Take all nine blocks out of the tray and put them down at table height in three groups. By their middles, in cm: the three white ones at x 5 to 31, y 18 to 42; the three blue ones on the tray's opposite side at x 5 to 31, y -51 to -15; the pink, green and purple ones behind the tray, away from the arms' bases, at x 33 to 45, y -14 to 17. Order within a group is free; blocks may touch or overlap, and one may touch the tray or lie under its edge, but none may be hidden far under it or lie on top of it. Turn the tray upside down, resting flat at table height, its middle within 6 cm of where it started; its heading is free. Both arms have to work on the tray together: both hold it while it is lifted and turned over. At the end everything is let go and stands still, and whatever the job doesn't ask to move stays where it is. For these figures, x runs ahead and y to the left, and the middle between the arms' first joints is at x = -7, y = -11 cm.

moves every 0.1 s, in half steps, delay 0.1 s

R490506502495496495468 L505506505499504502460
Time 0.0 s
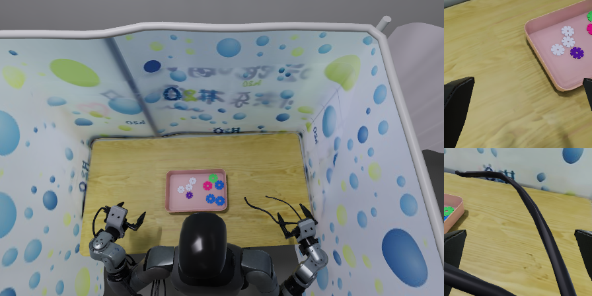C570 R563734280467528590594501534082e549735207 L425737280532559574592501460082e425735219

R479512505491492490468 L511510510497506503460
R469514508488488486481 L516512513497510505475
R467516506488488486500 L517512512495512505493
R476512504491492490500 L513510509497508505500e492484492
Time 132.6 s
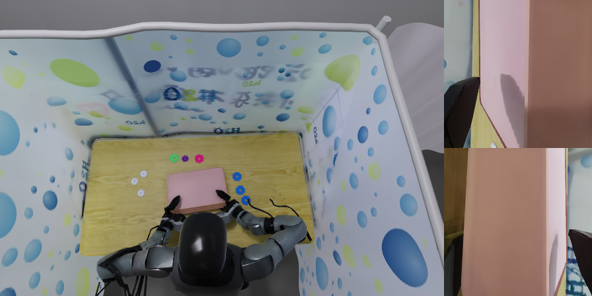C570 R498774296433547558491418556072e562722262 L462774290533550580508583445074e415725234

R493500489 L507504488495502497500
R494500493 L505502495
R497500495 L501502498
hold
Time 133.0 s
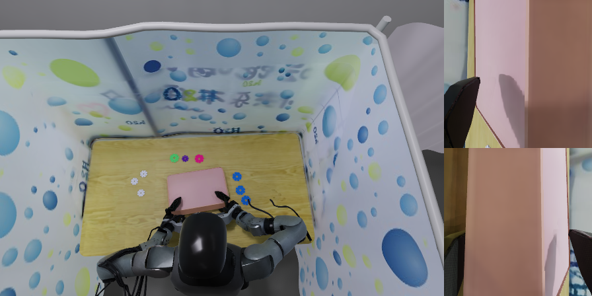C570 R497774295432547557491418557072e562722262 L463774289534551579509582443074e415725233

hold
hold
hold
R503500489 L503500487
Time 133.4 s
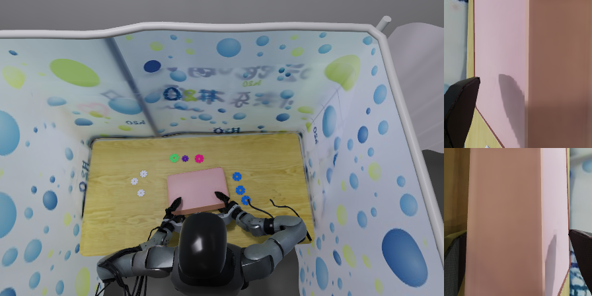C570 R497774295432547557491418557072e563722262 L463774289534551579509582443074e415725233

R504500476 L504500476
R505500470 L505498470
R505498478 L505494478
R505498478 L505494478
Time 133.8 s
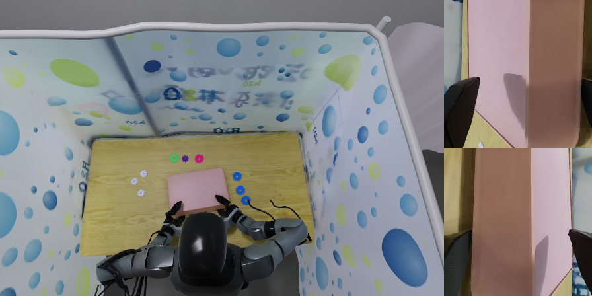C570 R498775291432547556491419557072e563723260 L463775284534552578509581442074e415724231

R506496474 L506494476
R506496468 L505496470
R505496472 L505496472
R504490476 L504488476
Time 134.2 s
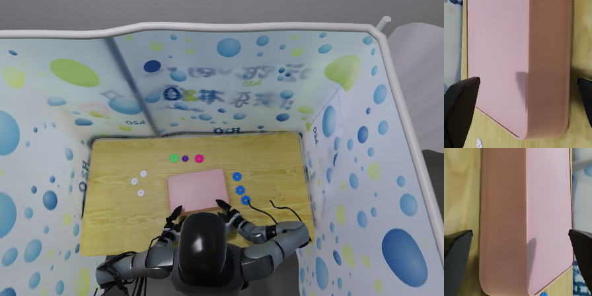C570 R499774286432547557491418557072e565722258 L464774279534552578509581442074e415724229

R505482478 L505478478
R503482481 L504478483
R501478487 L502474491e498484484
R500472494 L500470498e497482486
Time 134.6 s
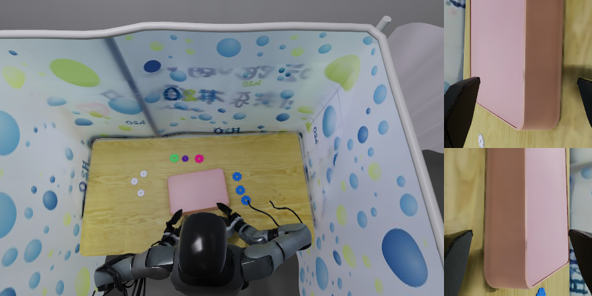C570 R499771283432546557492418557072e566721257 L465771275534552578510581442074e414722227

R501468496 L499462504
R499468496 L500460508
R499466496 L499462504
R500466498e511484487 L499462502
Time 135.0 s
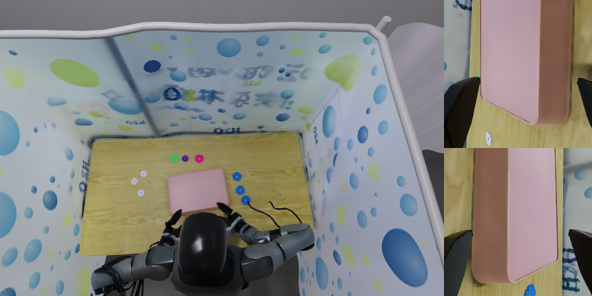C570 R500765283432547557491418557072e568718256 L465767274534554577510579440074e416719221

R500466498e511486487 L501450514508502500500
R498474500 L502452524515508502500
R496484501 L504468517514510505500
R498494500 L506484507507508502500
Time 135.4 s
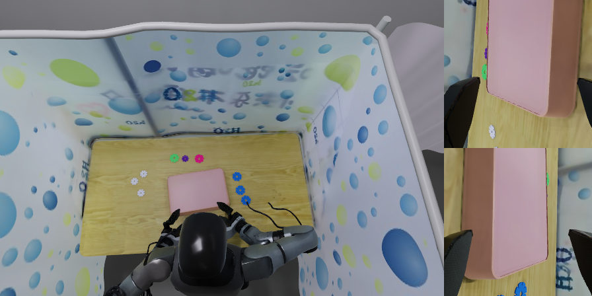C570 R500761282432547557491418557072e569716255 L464761276534552578510581442074e423717207

L503490503
L502492501
L504494499
L504494499
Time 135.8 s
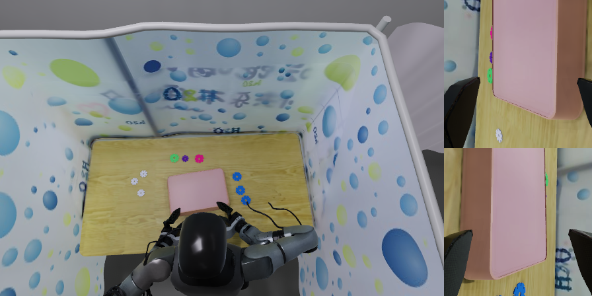C570 R499761282432547557491418557072e569716255 L464761276534551579509581443074e423717207

L504494501
L504492501
L505492503
L505492503
L505492503
L503492503
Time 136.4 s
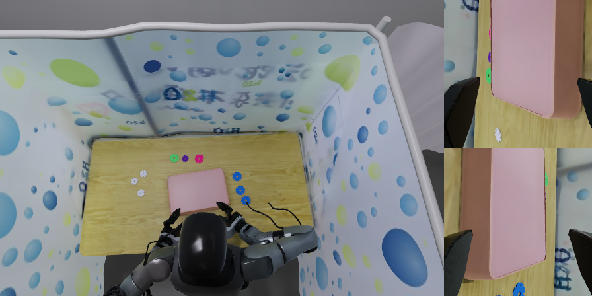C570 R499761282432547557491418557072e569716255 L464761275534552578509581442074e423717207

L503490503
L503492503
L503492503
L503492503
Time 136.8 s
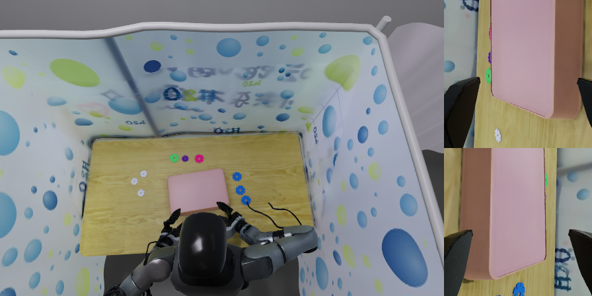C570 R499761282432547557491418557073e569716255 L464761275534552578509581442074e423717207

L503492503
L503492503
L503492503
L505492503
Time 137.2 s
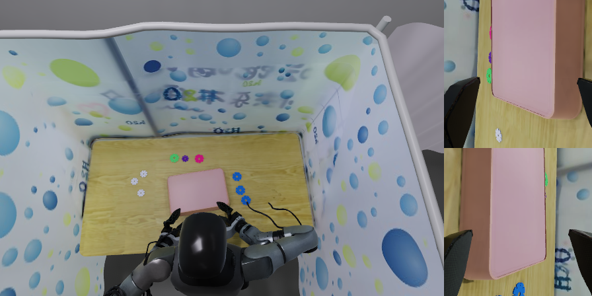C570 R499761282432547557491418557073e569716255 L464761276534552578509581443074e423717207

L505492503
L505492503
L504492501
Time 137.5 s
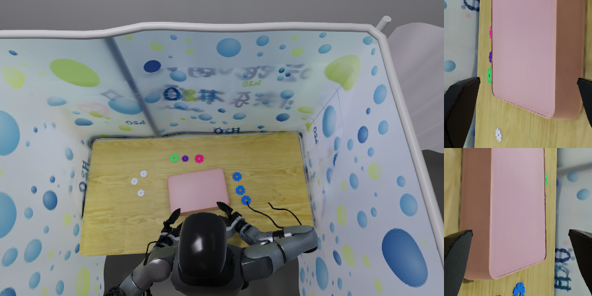C570 R499761282432547557491418557073e569716255 L464761276534552579509581443074e423717207

done
